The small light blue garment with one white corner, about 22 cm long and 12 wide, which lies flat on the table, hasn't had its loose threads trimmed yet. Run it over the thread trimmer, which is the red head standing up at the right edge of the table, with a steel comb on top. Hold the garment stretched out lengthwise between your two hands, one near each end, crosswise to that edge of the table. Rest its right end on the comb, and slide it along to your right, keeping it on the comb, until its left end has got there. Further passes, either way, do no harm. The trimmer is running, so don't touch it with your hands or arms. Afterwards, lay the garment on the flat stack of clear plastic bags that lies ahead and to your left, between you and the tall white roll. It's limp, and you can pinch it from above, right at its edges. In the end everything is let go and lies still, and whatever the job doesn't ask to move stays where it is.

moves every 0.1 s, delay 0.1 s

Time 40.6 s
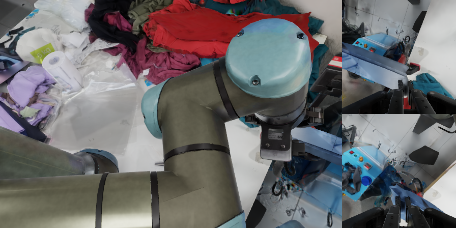C559 R586614280504597522401507489008 L545614305534592519407529524009

R486500507 L484500507
R486501507 L484501507
R486501507 L485501507
R486501506 L485501507
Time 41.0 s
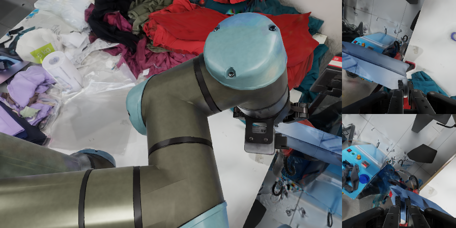C559 R581613283505597523401507489008 L540614307534592519407529524009

R485501507 L485501507
R486501507 L485501506
R486502507 L485501506
R487502506 L485501507
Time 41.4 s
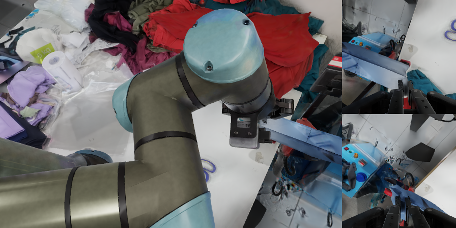C559 R576614286505597523401507489008 L535614310534592519407529524009

R486502506 L485501507
R486501507 L485501507
R485501507 L485501506
R486501507 L484501507
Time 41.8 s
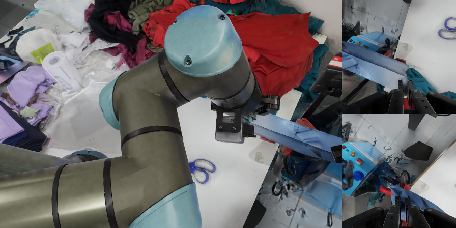C559 R571614288504597522401507489008 L529614313534592519407529524009

R486500507 L484501507
R486500507 L485501507
R487500507 L486502506
R487501507 L485502506
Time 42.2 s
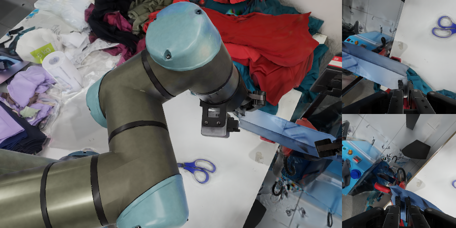C559 R565614291504597522401507489008 L524614315534592519407529524009

R487502507 L485502506
R486502507 L485502507
R486502507 L485503507
R486502508 L484503507
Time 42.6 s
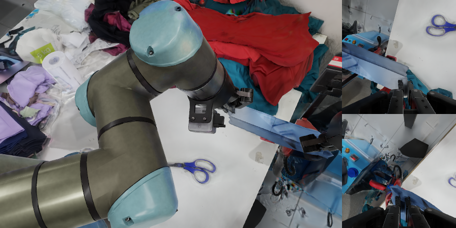C559 R560615293504597522401507489008 L519615318534592519407529524009

R487502508 L485503506
R487502508 L485503506499499500492
R488501507499499500492 L486502506
R487503507 L486503506
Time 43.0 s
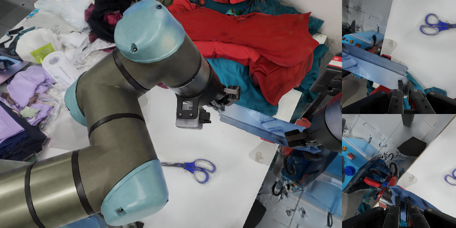C559 R555616296504597522401507489008 L513616321534592519407529523009

R488504507 L486505505
R487505507499499501492 L485506505499499500492
R487506507 L485505505
R487505508 L486505506499498501492
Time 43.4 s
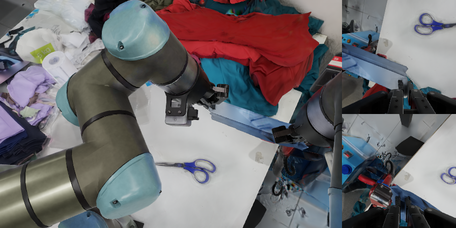C559 R550617299503598521401506487008 L508617323533593518407529522009

R487505508499499500492 L486506505
R488505508 L485506505
R488504507499498500492 L486506505499499500492
R488504507 L486505505
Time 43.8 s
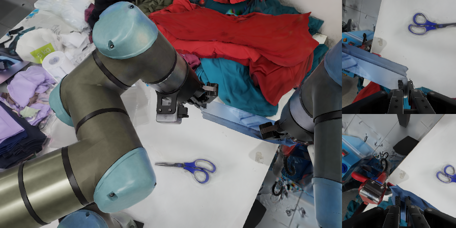C559 R545619302503598520401505486008 L503619325532593518406528521009

R488504507499498501492 L486505505499499500492
R487505508 L485506505499499501492
R487505508 L486506506
R487505508500499501492 L486506505499499501492
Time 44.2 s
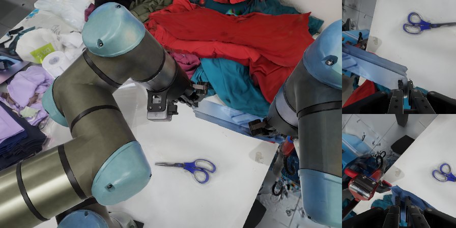C559 R541621305501598519401504484008 L498621327531593517406528519009

R488505508 L486506505
R487505508499498501492 L486506505499498500492
R488505507 L486506505
R488505507 L486506505
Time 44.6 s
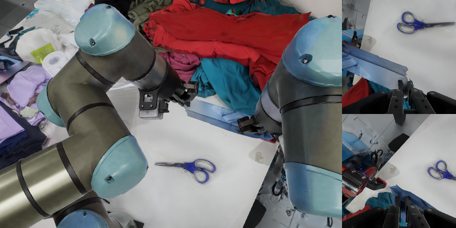C559 R536623307500598518402503482008 L493623329530594517405528517009

R488505507499499500492 L486505505499499501492
R487505508 L486506505
R488505508499498501492 L486506505
R487505508 L486506506499499500492
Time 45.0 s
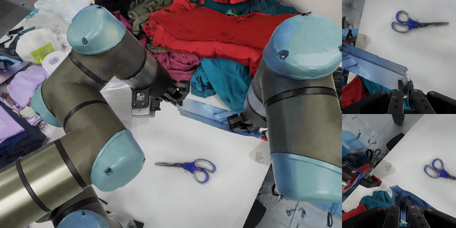C559 R531625310499599517402503481008 L488625331529594517405527515009

R487505508 L486506506
R487505508499499500492 L486506506499498500492
R488504508 L487506505
R488504508499498501492 L486506505499499501492
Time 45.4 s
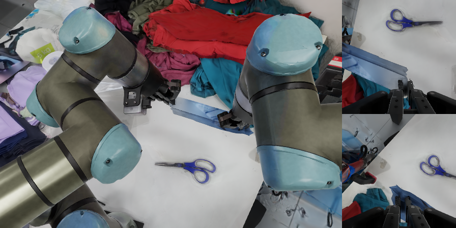C559 R526627313498599516402501479008 L482627334529594516405527513009

R488505507 L486506505
R487505508499498501492 L486506505499499501492
R487505508 L486506505499498500492
R487505508 L486507505
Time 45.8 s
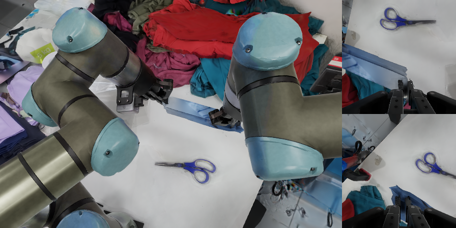C559 R521629316497599515403500477008 L477629336528595516404526512009

R487505508499499500492 L486507505499499500492
R487505508 L486506505499499501492
R488505508499498501492 L487506505
R488505507 L486506505499499501492
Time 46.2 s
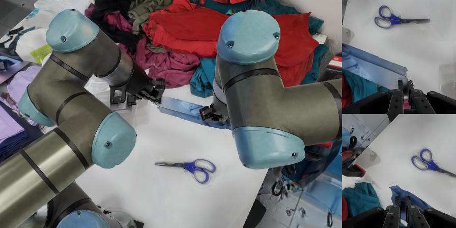C559 R517631319496599514403500476008 L472631338527595515404526510009

R488505508499499501492 L487506505499499500492
R487505508 L486506505
R487505508499499500492 L486506505499499500492
R487505508499498501492 L486506506499498500492
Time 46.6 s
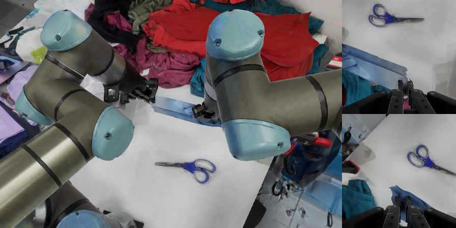C559 R512633322495599512403498475008 L467633340527595515404526508009

R487505508 L486506505
R487505508499498501492 L486506505499499500492
R487505507 L487506505499499501492
R488505507 L487506505
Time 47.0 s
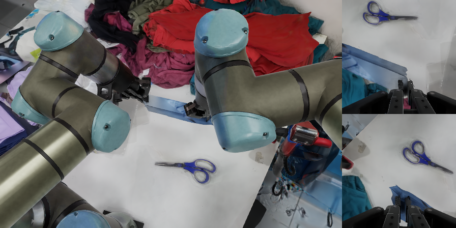C559 R507635324494599511404497473008 L462635342526595514404526506009

R487505507499499500492 L487505506499499501492
R487505508 L486506506
R487505508499498501492 L487506506499499500492
R487505508 L486505505499498500492
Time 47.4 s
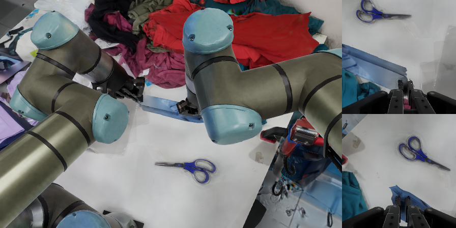C559 R502637327494599510404497471008 L457637344525596513403525505009

R487505508499499501492 L486506505
R487505508499499500492 L486505505
R488505508 L487505506499499500492
R487505507499498500492 L487505506
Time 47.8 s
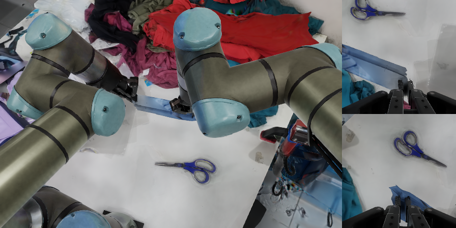C559 R497639330492599509405495470008 L452639346525596513403524503009

R487505508 L487505506
R487505508498499501492 L487505505499499500492
R487506508 L487505506
R487506507499499501492 L487505506499498500492
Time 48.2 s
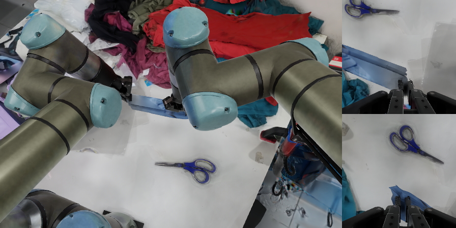C559 R493640333492599507405494469008 L447641348524596512403524501009

R487506507499498500492 L486505506
R487505508 L486505506499499501492
R487505508499498500492 L487505506
R487505507 L487505505499499501492
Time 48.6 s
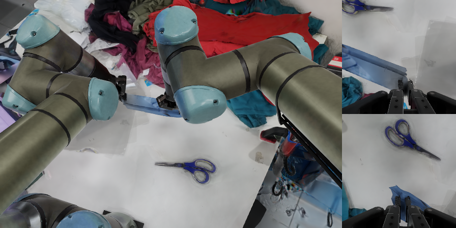C559 R488643336491599506406494467008 L442643350523597511403524499009

R487505508499499501492 L487505505
R487505508 L487505506499498500492
R487505508499499501492 L487505506
R487505507499498500492 L486505506
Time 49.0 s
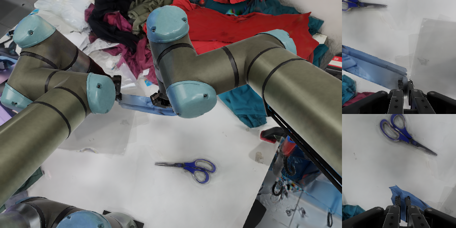C559 R483644339490599505406493466008 L437645352523597510403523497009

R487505508 L486505506499499500492
R487506507499499501492 L487505506
R488506507499499501492 L487505506499498500492
R487506508 L487505505
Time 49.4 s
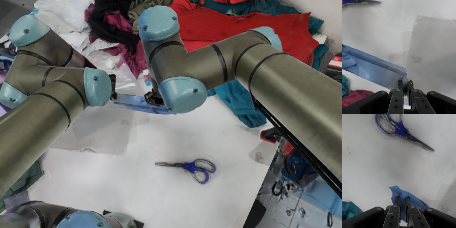C559 R478646341490599504407492464008 L432647354522597509403523496009

R487505508499498500492 L487505506
R487505508 L487505506499499500492
R487505507498498500492 L487505506
R487506507 L486505505499498501492
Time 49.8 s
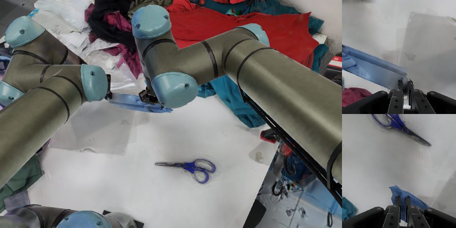C559 R473648344489599502408491463008 L427649357522597509403523494009

R487506507 L487506505
R487506508499499501492 L486505506499499501492
R487505508 L487505506
R487505507499498501492 L486505506499499500492
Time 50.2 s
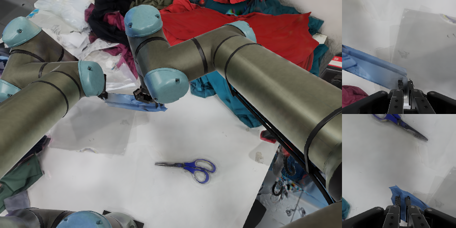C559 R468650347488599501408490462008 L422651359521597508403522492009

R487506507 L487506506
R487506508499499500492 L487505506499498500492
R487506508498499500492 L487505506
R487505507 L486505506
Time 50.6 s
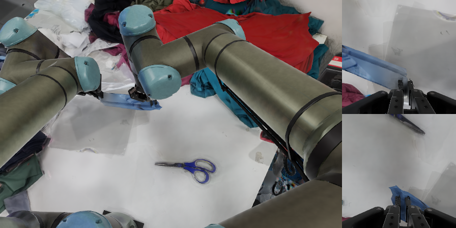C559 R464652350488599500409489460008 L417653361521598507403522490009

R487506507499498501492 L486506505499499500492
R487506507 L487505506
R487506508499498501492 L487505506499498500492
R487505508 L487505506
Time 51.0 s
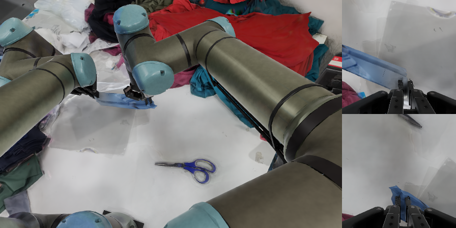C559 R459654353487599498410487459008 L412655363521598507403521489009

R487506508498499500492 L487505505499498500492
R487506507 L487505506
R487506507498499500492 L487506506
R487506507 L486506506499499501492
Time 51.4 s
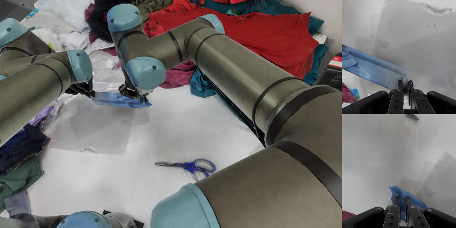C559 R454656356487599496410487458008 L407656365520598506403521486009

R487506508499498501492 L486505506
R487506507 L486505505499499501492
R487505507499498500492 L487506505499499500492
R487506506 L487506504
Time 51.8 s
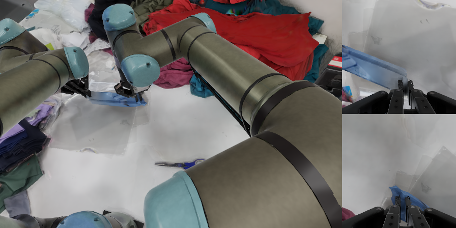C559 R449658359486599495411485456008 L402658367519598505403520485009

R487507506499499500492 L486506504499499500492
R487508505499499500492 L486507503499499500492
R486507505498499501492 L486507504
R486507505 L486507503499499500492
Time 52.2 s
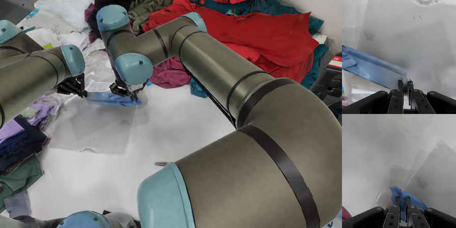C559 R444660361486599494412485455008 L397661369519598504403520483009

R486507505499499500492 L486506504499498500492
R486507505499498500492 L486507504
R492505504 L491505502
R493506499 L492506498
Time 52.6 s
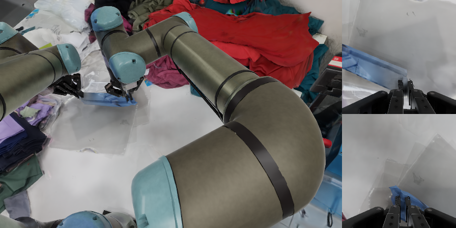C559 R439662363486599492413484454008 L392663370519598504404520481009

R493508494 L492507494
R490511492 L489510491
R490511492 L489510491
R489511492 L489510491
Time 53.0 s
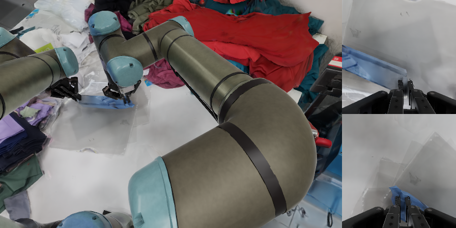C559 R436665361485599492413483454008 L388666368519598504404520481009

R490511492 L490511492
R493509494 L493508494
R494508493 L493508493
R493509491 L493508491
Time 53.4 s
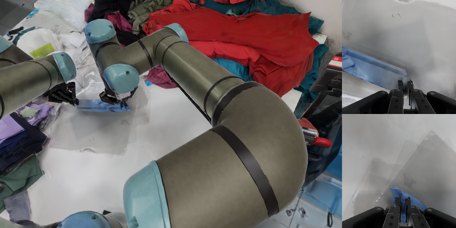C559 R433668359485599492413483454008 L385669366519598504404520481009

R492511489 L492510489
R492511489 L492510489
R492510490 L491510489
R492510490 L492510489
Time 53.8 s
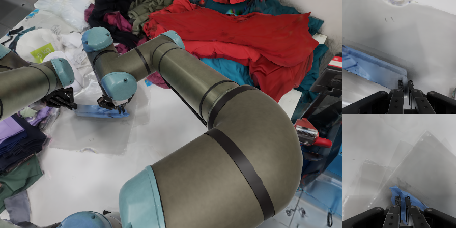C559 R430671355485599492413483454008 L382672362519598504404520481009

R495507493 L495507492
R496507492 L496506492
R497506492 L496506492
R496507491 L495507491
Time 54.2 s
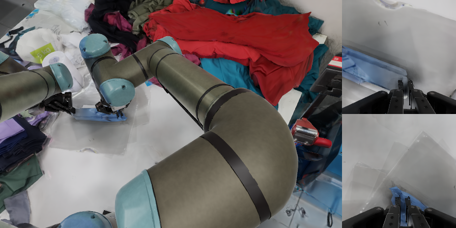C559 R427674352486599492413483454008 L380674359519598504404520481009

R497505492 L496506492
R496504493 L496506492
R497503493 L497505493
R497502494 L498505493
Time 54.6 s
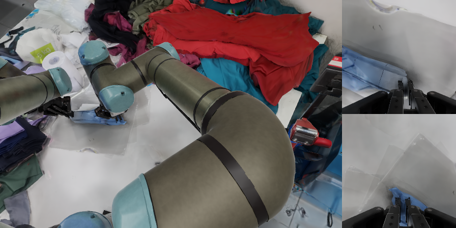C559 R426676349486599491413483454008 L378676356519598504404520481009

R498502494 L498504494
R498501496 L498504494
R499500496 L498503495
R499500496 L499503495
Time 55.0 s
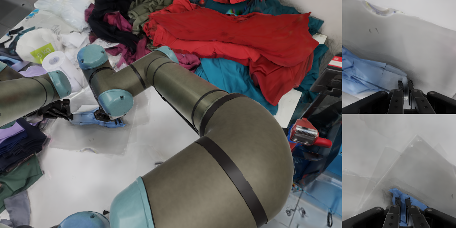C559 R425678347486599491413483454008 L377677355519598504404520481009

R499500496 L499503496
R499499497 L499502496
R499499497 L499502496
R499499497 L499502496
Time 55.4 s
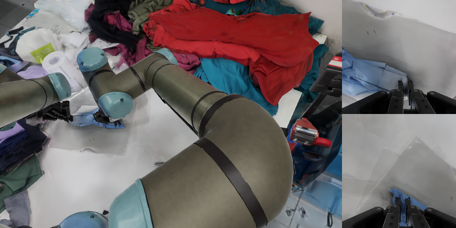C559 R425679346486599491413483454008 L377678353519598504404520481009

R499499498 L499502497
R499499498 L499501497
R499499498 L500501498
R500499498 L500501497
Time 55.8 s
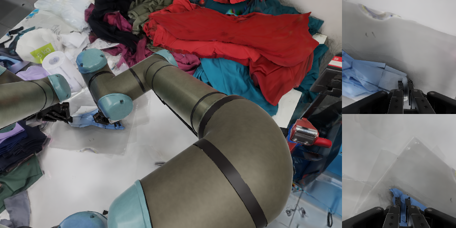C559 R424679345486599491413483454008 L377679352519598504404520481009

R500499498 L500501497
R500499498 L499501497
R499499498 L499501498
R499498498 L499501497
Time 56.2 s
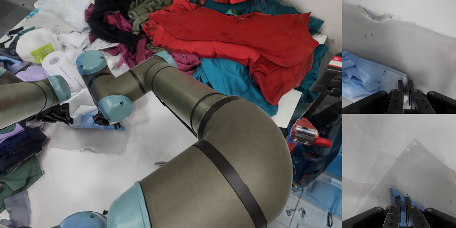C559 R424680345486599491413483454008 L377679352520598504404520481009

R499498498 L499501497
R499499498 L499501497
R500499498 L499501498
hold
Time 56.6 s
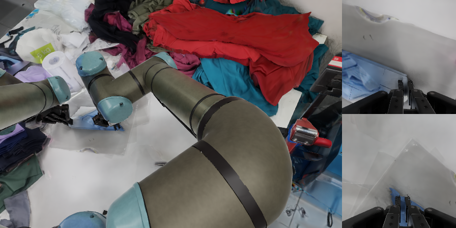C559 R424680344486599491413483454008 L376680351520598504404520481009

R500498500
R500497500
R500497500
hold
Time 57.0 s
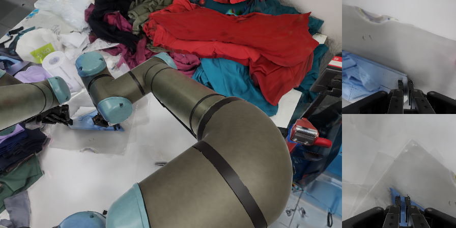C559 R424680344486599491413483454008 L376680351519598504404520481009

hold
hold
hold
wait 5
R500500500500500500514 L500500500499500500514
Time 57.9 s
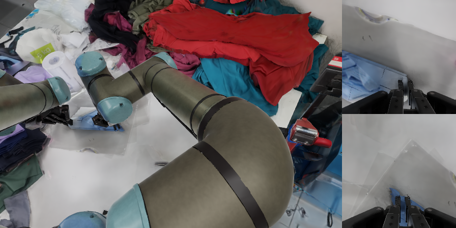C559 R424679344486599492413483454008 L376680350519598504404520481009

R500500500500500500511 L500500500499500500511
R500500500500500500511 L500500500500500500511
L501500501
hold
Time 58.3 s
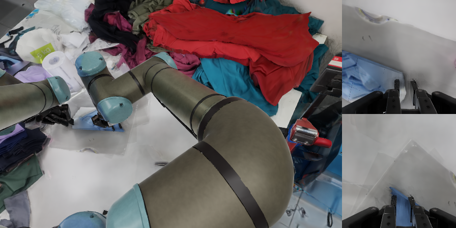C559 R424679344486599492413483454020 L376680350519598503404520481019

hold
hold
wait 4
R501490500 L499490500
R502480500 L497480500
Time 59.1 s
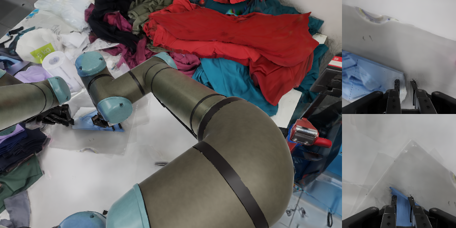C559 R424679343486599491413483454019 L376680350519598503404520481019

R504462500500500500521 L495462501500500500520
R506452501500500500520 L494453501500500500520
R507445501500500500536 L493446501500500501536
R506446501500500500524 L493447500500500500523
